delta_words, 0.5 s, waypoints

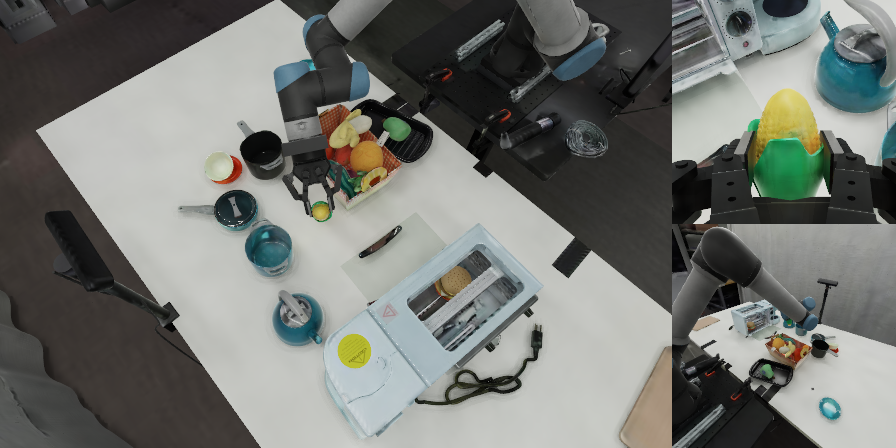R -34 838 467, 20 66 -72, -98 11 -17, 36. Camera 1018, 0 89 45, 100 0 0

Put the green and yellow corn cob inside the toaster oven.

R right 149 down 44 near 91 tipnear 16 ccw 25 close 36
